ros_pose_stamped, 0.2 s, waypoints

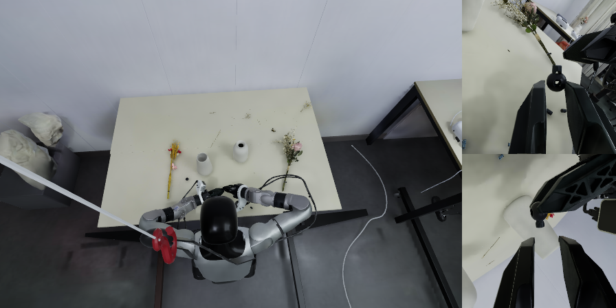R 257 -26 131, 45 70 -55, -34 70 62, 17. L 252 -2 102, 35 -93 -7, -74 -32 59, 14. Camera -106 -25 1160, 46 -3 -89, -7 -100 0
right_pose: {position: {x: 0.2575, y: -0.0259, z: 0.1306}, orientation: {x: -0.069, y: 0.877, z: 0.379, w: 0.287}}
right_gripper: {position: 0.0170}
left_pose: {position: {x: 0.2524, y: -0.0024, z: 0.1023}, orientation: {x: 0.700, y: -0.209, z: 0.414, w: 0.543}}
left_gripper: {position: 0.0144}

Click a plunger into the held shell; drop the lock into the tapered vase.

right_pose: {position: {x: 0.2527, y: -0.0210, z: 0.1290}, orientation: {x: 0.025, y: 0.864, z: 0.472, w: 0.172}}
right_gripper: {position: 0.0183}
left_pose: {position: {x: 0.2668, y: 0.0060, z: 0.1161}, orientation: {x: 0.703, y: -0.213, z: 0.414, w: 0.537}}
left_gripper: {position: 0.0000}
